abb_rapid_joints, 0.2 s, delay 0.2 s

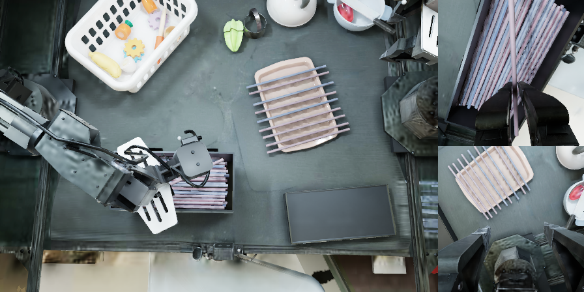R joints -20 -44 29 2 84 -3, 54 -279 278, 10 34 -94, 96 -27 0, 62. L joints -32 7 0 8 78 -60, -190 113 183, 7 -14 -99, -90 -44 0, 5. Camera -250 -8 838, 21 3 -98, 1 -100 -3
T_ROB_R: MoveAbsJ [-19.9,-44.2,28.7,1.8,84.0,-2.6], vmax, fine, tool0;
T_ROB_R: g_MoveTo 61.8;
T_ROB_L: MoveAbsJ [-31.6,6.6,0.1,7.6,78.3,-59.7], vmax, fine, tool0;
T_ROB_L: g_MoveTo 4.7;

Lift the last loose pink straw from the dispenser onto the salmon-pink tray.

T_ROB_L: MoveAbsJ [-23.9,7.7,-4.4,7.1,80.6,-50.5], vmax, fine, tool0;
T_ROB_L: g_MoveTo 0.0;
